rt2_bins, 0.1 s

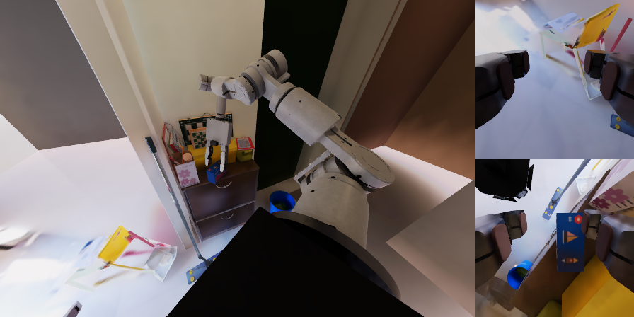R 572 -440 149, -4 29 -96, 99 14 -1, 101. L 667 430 -233, 74 0 -67, 2 -100 2, 102. Base. Head -50 36. Camera 33 -46 670, 54 -61 -58, -75 -66 -1

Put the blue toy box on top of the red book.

0 128 128 128 128 128 128 1 128 128 128 128 128 128 0 130 125 128 128 128
